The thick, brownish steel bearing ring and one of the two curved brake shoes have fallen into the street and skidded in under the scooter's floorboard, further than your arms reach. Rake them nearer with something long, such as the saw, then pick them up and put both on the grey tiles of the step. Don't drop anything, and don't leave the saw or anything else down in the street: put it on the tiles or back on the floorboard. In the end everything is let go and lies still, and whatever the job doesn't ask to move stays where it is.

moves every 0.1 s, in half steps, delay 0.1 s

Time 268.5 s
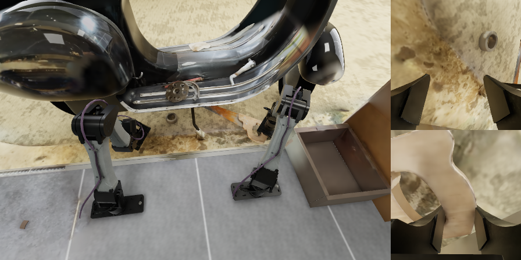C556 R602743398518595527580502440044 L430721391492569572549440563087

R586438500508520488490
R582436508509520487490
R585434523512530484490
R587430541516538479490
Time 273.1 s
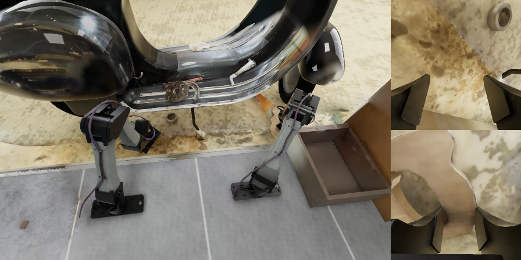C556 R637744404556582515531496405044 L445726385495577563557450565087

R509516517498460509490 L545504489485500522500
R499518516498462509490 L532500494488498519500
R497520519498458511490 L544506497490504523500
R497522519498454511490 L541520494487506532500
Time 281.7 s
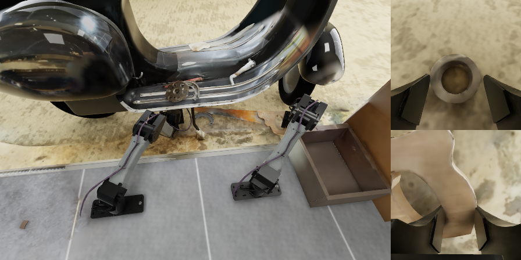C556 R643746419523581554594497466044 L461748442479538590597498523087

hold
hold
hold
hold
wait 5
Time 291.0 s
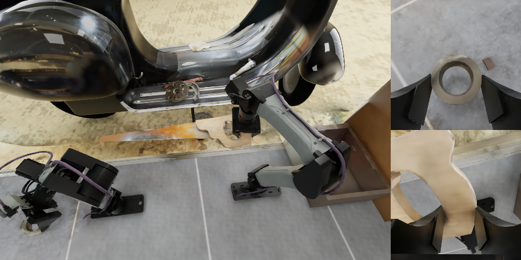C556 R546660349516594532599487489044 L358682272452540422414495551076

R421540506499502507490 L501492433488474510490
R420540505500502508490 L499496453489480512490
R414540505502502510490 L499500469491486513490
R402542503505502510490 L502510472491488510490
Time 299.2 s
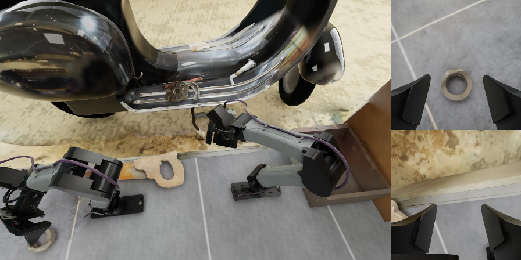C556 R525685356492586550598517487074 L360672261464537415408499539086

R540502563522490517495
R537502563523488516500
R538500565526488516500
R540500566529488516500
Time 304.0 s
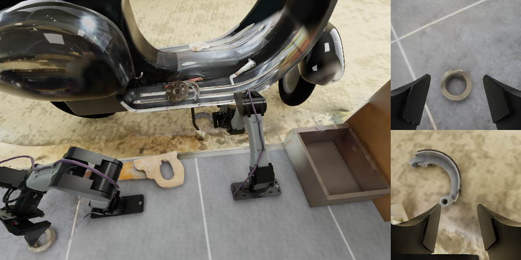C556 R531741431459549577590508543060 L359672261464537415408499539086

R475498512517494496500
R477496514518494498500
R485498513517494499500
R492498512515496498500
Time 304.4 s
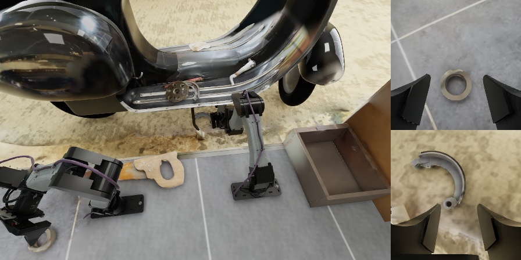C556 R528742431459548577589506544060 L359672261464537415408499539086

R495498512514496499500
R494496513514496499500
R492496512514496499500
R493494510513496501500
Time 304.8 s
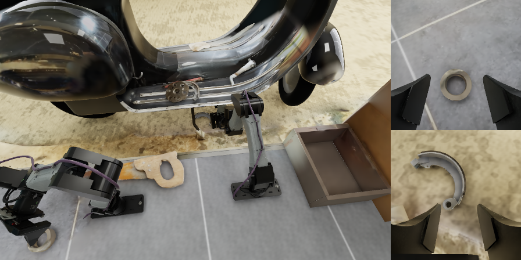C556 R528742431459547578589505544060 L359672261464537415408499539086

R493492510511496499500
R493488510510498501500
R495488509507498501500
R497494503
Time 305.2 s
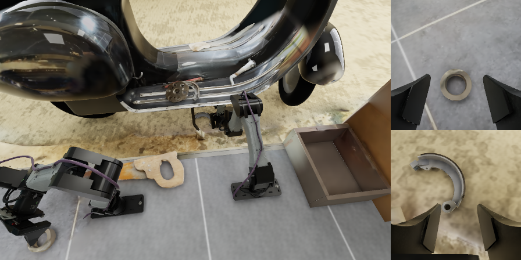C556 R528742433458544580589502546060 L359672261464537415408499539086

hold
hold
R500504497
R500504497
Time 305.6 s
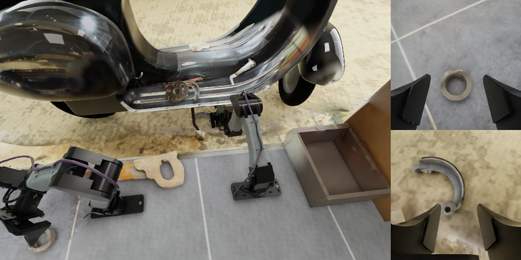C556 R528741433458542580589502546060 L359672261464537415408499539086

R500504497
R501504499
R501502499
R493514510
R486526525
R480534531
R481538524494500500500
R485536513492500500500
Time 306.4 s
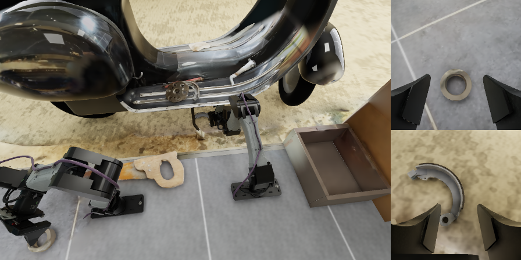C556 R525743438457540581588501547060 L359672261464537415408499539086

R493528505490500499500
R496524502490500499500
R494524500492500500500
R492524503493500499500
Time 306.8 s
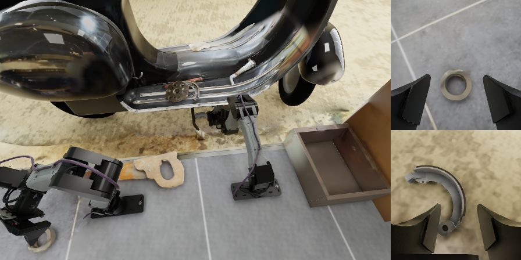C556 R524746441456540581588501547060 L359672261464537415408499539086

R493526502492502500500
R492526500492502500500
R492524503493502499500
R494522500493502499500
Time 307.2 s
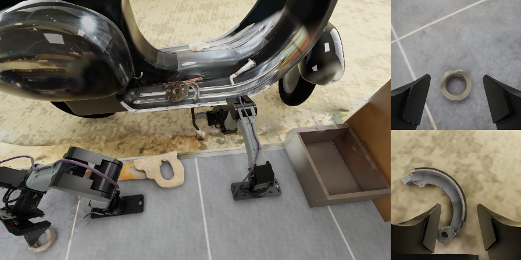C556 R523748443456540580588501548060 L359672261464537415408499539086

R498518496492502500500
R501514493492502500500
R503512494493502499500
R503512494493502499500
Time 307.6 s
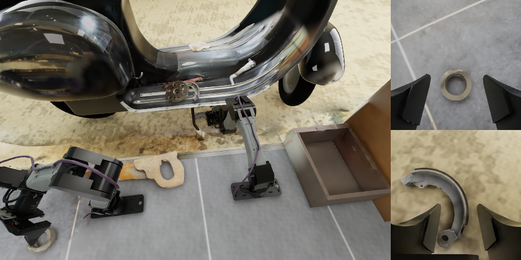C556 R522749443455540580587501548060 L359672261464537415408499539086

R503512494493502499500
R503510494494502500500
R503506497
R501504499
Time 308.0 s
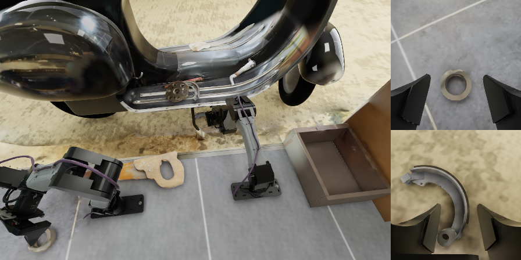C556 R522750443456542579588501548060 L359672261464537415408499539086

hold
hold
hold
R500500500500502500460
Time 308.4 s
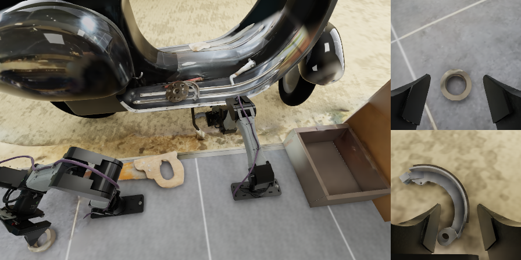C556 R522751443456543579588502548060 L359672261464537415408499539086

R500500500500500500460
R500498500500500500460
R499498499500498500476
R499500499500498500477
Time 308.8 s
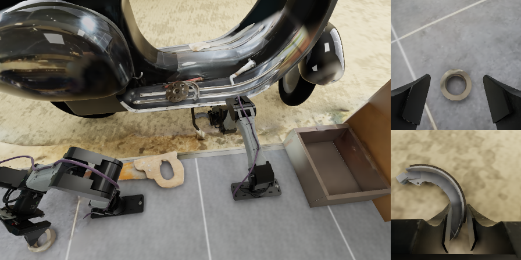C556 R523751443457543579588502547024 L359672261464537415408499539086

R499500499500498500477
R499478501501498501490
R499458504506498503490
R513430495513492504490
R528404485519484506490
R541396475523474505490
R556390483529466504490
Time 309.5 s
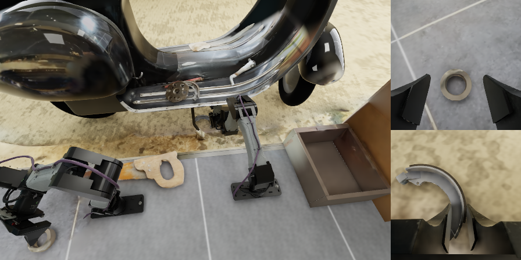C556 R524750436455546576587504549024 L359672261464537415408499539086

R556384495537462504490
R551382495538454502490
R545384489538448502490
R532394491534450501490
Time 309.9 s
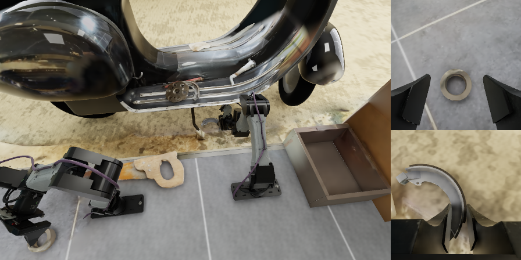C556 R537746429445544571581505559024 L359672261464537415408499539086

R533406476530448503490
R533418457526444502490
R521432459520452502490
R520432451521454503490
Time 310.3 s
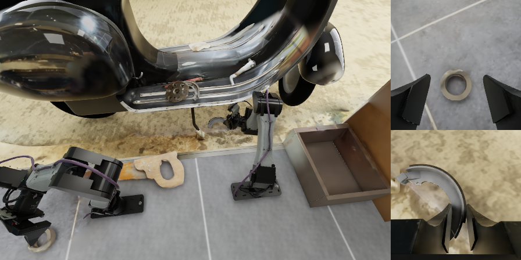C556 R545738426433538563569500573024 L359672261464537415408499539086

R517430443524452506490
R514424429526452507490
R516418423527454509490
R505406415529460510490
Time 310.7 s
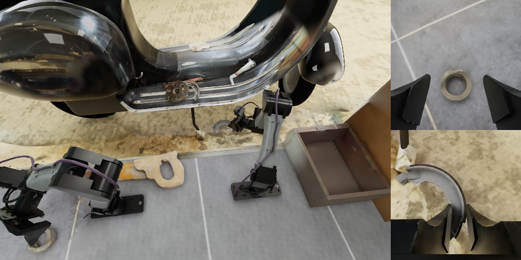C556 R550735418423536553555495583024 L359672261464537415408499539086

R489396408530462511490
R472380406526466513490
R463366412523470513490
R455356419518476513490
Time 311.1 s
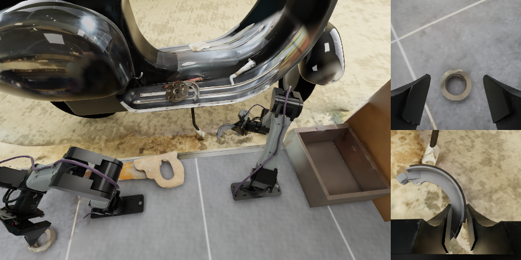C556 R551724406417532545543487589023 L359672261464537415408499539086

R451354420512480514490
R447360416505482513490
R442368412501482514490
R432378405492482515490
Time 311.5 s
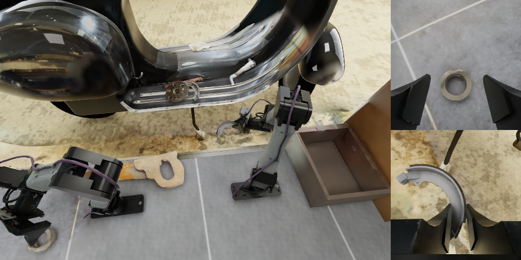C556 R547705398415531542537480591023 L359672261464537415408499539086

R428388401488482513490
R426408400484480512490
R429426403481480509490
R441450414478484510490
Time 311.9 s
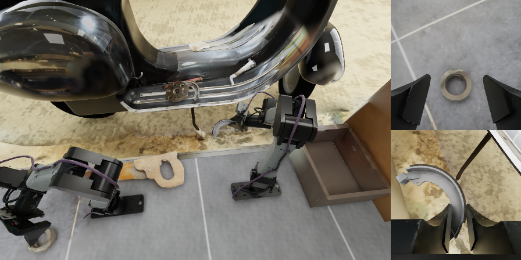C556 R538689388411531534529479593023 L359672261464537415408499539086

R443468408478484507490
R443474402479482505490
R445476403480482504490
R445478403482480505490
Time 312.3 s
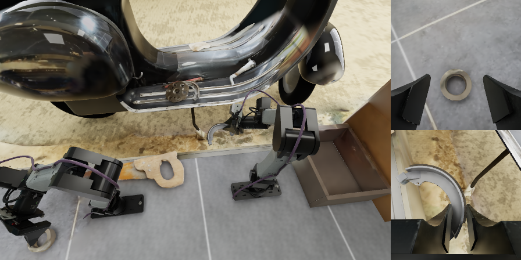C556 R529685378409534524520484597023 L359672261464537415408499539086

R446486402482478502490
R450490403482478502490
R451494399482476502490
R454494396482476502490
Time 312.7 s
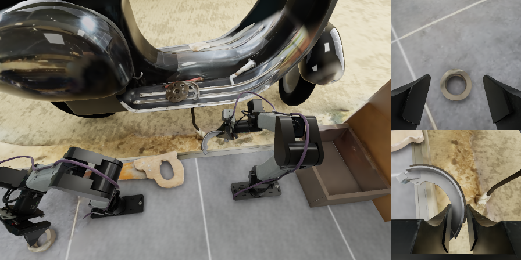C556 R521684366408538511507488599023 L359672261464537415408499539086

R457496399482476502490
R458498397483476501490
R461500397483474501490
R466500404485476502490
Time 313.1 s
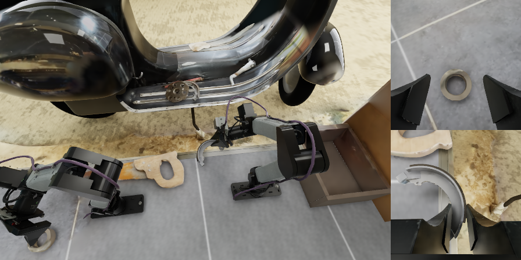C556 R514685354409540496493493599023 L359672261464537415408499539086

R467504408485476502490
R471508414487476502490
R472508423489476503490
R481512447493484505490
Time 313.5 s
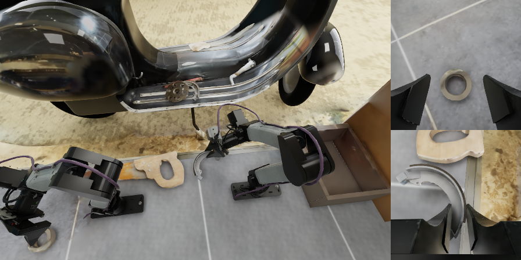C556 R508688340412542480478499598023 L359672261464537415408499539086

R487514467495490506490
R490520475495494506490
R493514480495496506490
R496510483496498507490
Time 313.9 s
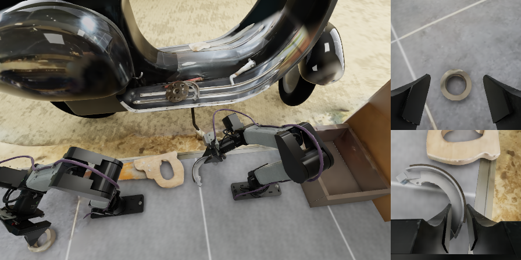C556 R506691336413543475473501596023 L359672261464537415408499539086

R498506487496498507490
R499510486495498506490
R501510484495498506490
R501508484495498506490
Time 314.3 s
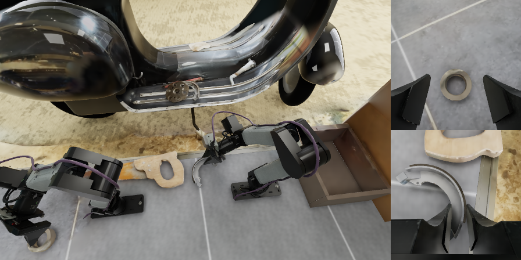C556 R506694336413543475473501596023 L359672261464537415408499539086

R504506484496498504490
R505504486497500503490
R505500486
R504498484496498504490
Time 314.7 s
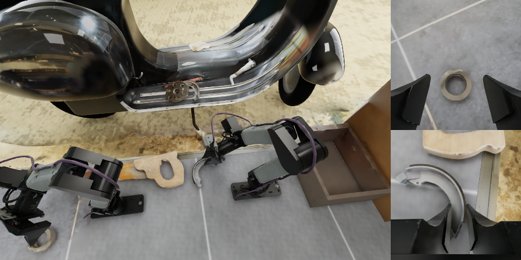C556 R507696337414545475473501596023 L359672261464537415408499539086

R502494483496498507490
R501494484496498507490
R501494484496498507490
R501494482496498507490
R499492483496496507490
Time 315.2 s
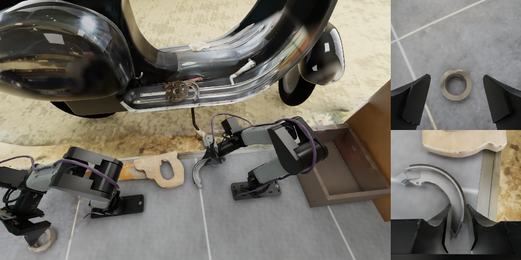C556 R507697336414545475473501596023 L359672261464537415408499539086

R499492486497498506490
R498490493
R498490493
R497492497
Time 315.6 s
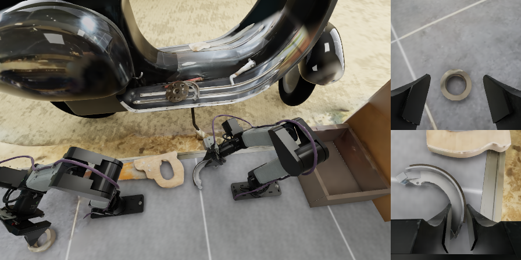C556 R507696335414544475473502596023 L359672261464537415408499539086

R497494497
hold
hold
hold
